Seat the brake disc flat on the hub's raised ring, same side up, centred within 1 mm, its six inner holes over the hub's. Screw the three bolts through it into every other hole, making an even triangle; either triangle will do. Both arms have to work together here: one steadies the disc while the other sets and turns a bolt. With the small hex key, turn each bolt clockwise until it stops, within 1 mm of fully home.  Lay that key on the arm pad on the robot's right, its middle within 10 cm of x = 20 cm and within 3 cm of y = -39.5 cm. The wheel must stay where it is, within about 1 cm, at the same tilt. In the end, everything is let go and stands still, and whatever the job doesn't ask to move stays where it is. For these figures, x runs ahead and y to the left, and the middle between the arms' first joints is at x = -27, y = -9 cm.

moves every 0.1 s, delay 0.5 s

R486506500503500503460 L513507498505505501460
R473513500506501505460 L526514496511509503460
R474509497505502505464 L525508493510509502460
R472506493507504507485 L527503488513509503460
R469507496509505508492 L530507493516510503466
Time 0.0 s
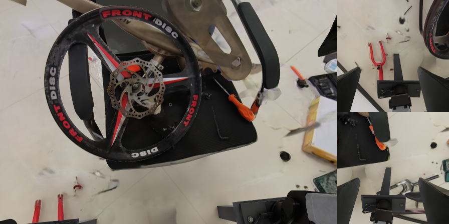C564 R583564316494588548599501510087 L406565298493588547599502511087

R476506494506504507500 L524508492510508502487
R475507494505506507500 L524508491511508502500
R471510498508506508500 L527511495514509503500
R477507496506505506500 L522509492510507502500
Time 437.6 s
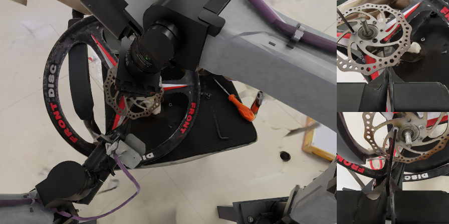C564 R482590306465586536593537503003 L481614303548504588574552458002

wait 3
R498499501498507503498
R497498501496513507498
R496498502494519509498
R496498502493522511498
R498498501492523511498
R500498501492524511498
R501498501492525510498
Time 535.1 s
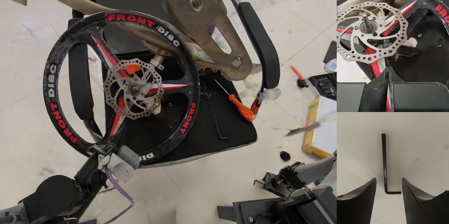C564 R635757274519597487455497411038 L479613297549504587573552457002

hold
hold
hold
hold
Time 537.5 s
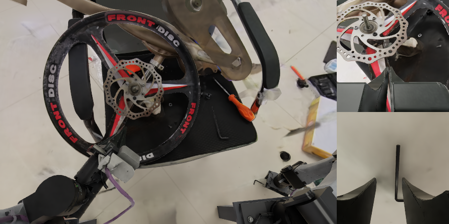C564 R639759276522597490455501411038 L479613297549504587573552457002

R495501497500501501483
R495500497
R495500498
R495500497
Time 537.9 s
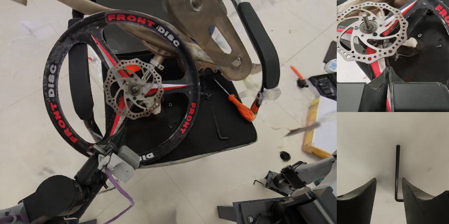C564 R638759276521597489455500410018 L479613297549504587573552457002

R495500497
R495500498
R495500498
R497500499
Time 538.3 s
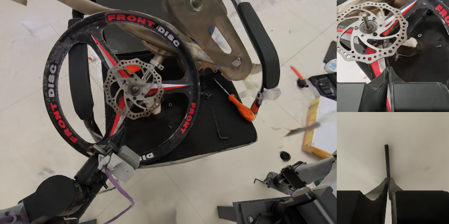C564 R638759276521597489456499410004 L479613297549504587573552457002

R498500499
hold
hold
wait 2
R500498500
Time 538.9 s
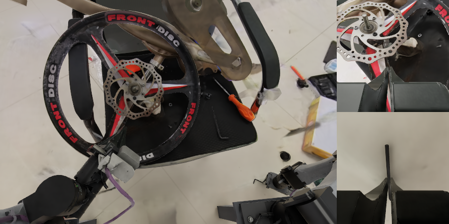C564 R637759275520597489455499411004 L479613297549504587573552457002

R500496500
R501493501
R505490502
R509486505
R515483508501499497497
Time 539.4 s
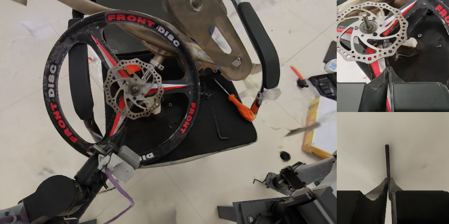C564 R637759275520597489455499411004 L479613297549504587573552457002

R522484512502499495497
R525487514502499495497
R524489513502499495497
R521490512502499496497
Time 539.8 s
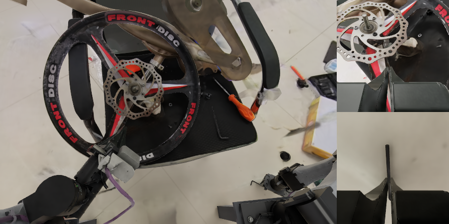C564 R631758272516598487455496411004 L479613297549504587573552457002

R520491511502499496497
R521491511502499496497
R518492510501499496497
R512495507
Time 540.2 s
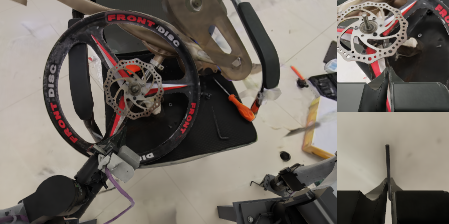C564 R632757272517598487455496411004 L479613297549504587573552457002

R504498502
hold
hold
hold
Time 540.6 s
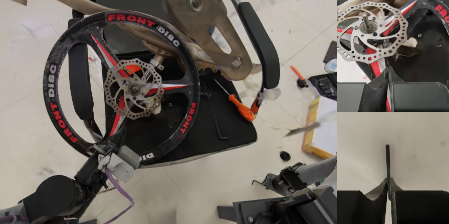C564 R636755275519597489455499411004 L479613297549504587573552457002

hold
hold
hold
hold
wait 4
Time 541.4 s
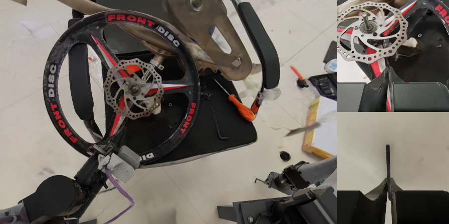C564 R637754275520597489455499411004 L479613297549504587573552457002

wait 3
R500488501
R501475502
R506458507
R514448513
R519441518502498496497
R518440518502497496497
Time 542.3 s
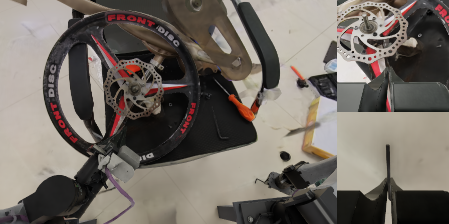C564 R637754275520597488455499411004 L479613297549504587573552457002

R514441517502495497497
R509443515501492499497
R507443515501489499497
R507443516501487499497
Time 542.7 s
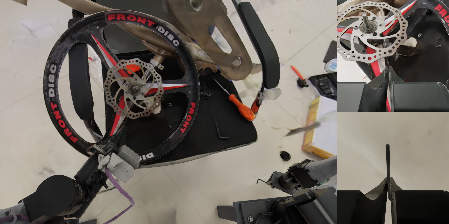C564 R636739275519597487456497410004 L479613297549504587573552457002

R508442518501486499497
R508442519502485499497
R508442519502484499497
R507443519502484499497
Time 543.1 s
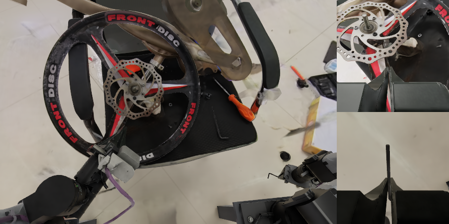C564 R638719279521597489461499408004 L479613297549504587573552457002

R506443520502483499497
R505442520503483499497
R503442521503483499497
R502443522503482499497
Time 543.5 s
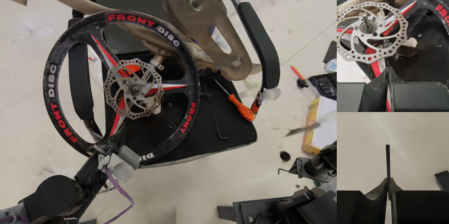C564 R641700283524597492474498403004 L479613297549504587573552457002

R500443524504482499497
R500443525504481498497
R502442528505481497497
R504440532506480496497
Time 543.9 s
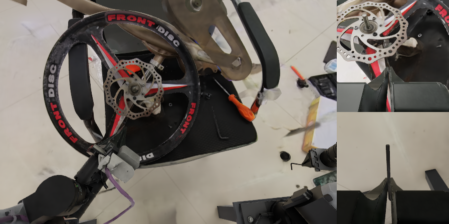C564 R643681287526596495490498401004 L479613297549504587573552457002

R506439536507480495497
R505437537507480495497
R502438537507480495497
R500438537508479495497
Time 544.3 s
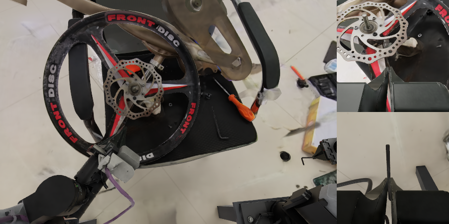C564 R640663290526597498508496400004 L479613297549504587573552457002

R498437538508479494497
R497436538508479495497
R496436538508479495497
R495436537508479495497
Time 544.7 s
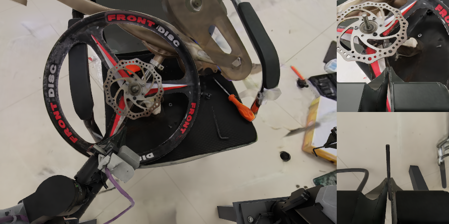C564 R639645298528596505527497404004 L479613297549504587573552457002

R492437537508478495497
R489436537509477495497
R485438538509477495497
R482439537508477496497
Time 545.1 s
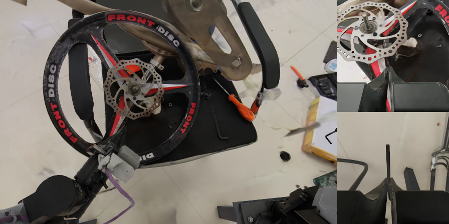C564 R637628306530594514546499411004 L479613297549504587573552457002

R477444537508476497497
R474448537508476497497
R468455537507476498497
R465459537507476499497
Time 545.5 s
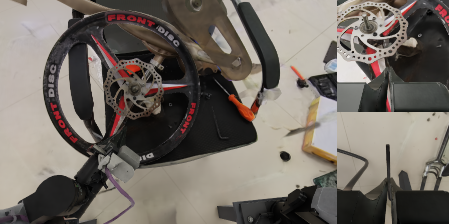C564 R633611315530593523564499423004 L479613297549504587573552457002

R463468535506478500497
R462477532504480501497
R467486526503483502497
R467487526503484502497
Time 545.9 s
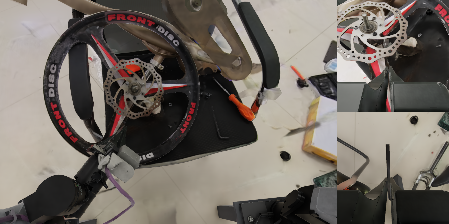C564 R626596324527590534580498440004 L479613297549504587573552457002

R465486526503483502497
R466486526503484502497
R464487526503484503497
R463487526502484503497
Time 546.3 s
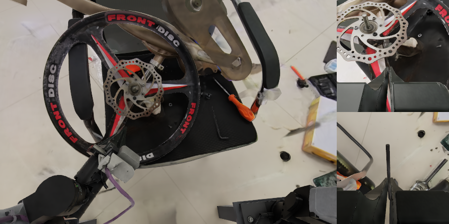C564 R614588333521588543591498458004 L479613297549504587573552457002

R465488524502485503497
R463490525502484503497
R461492525501483503497
R463493524501484503497
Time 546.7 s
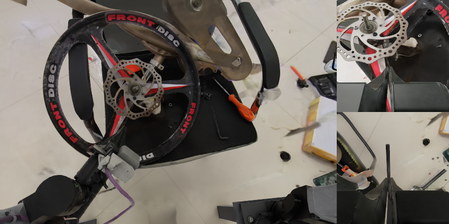C564 R605584339515587547596498473004 L479613297549504587573552457002

R461498524499484503497
R461501523498484503497
R463502522498485503497
R466504518497486503497
